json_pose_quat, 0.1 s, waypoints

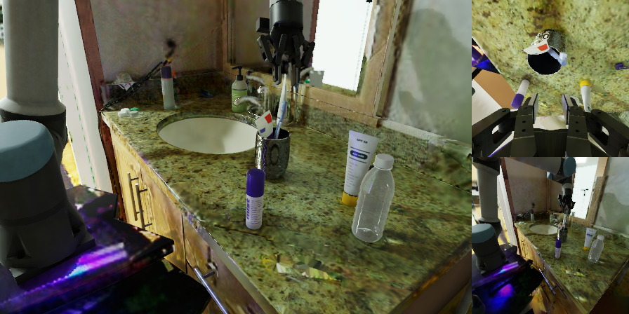R 497 -201 235, -35 -33 -88, 83 -54 -13, 32. Camera -83 -593 374, 65 61 -44, 69 -73 1
{"arm": {"position": [0.497, -0.201, 0.235], "rotation": [0.060, 0.842, 0.477, -0.243], "gripper": 0.032}}

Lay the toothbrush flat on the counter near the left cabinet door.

{"arm": {"position": [0.518, -0.192, 0.244], "rotation": [0.067, 0.722, 0.632, -0.272]}}
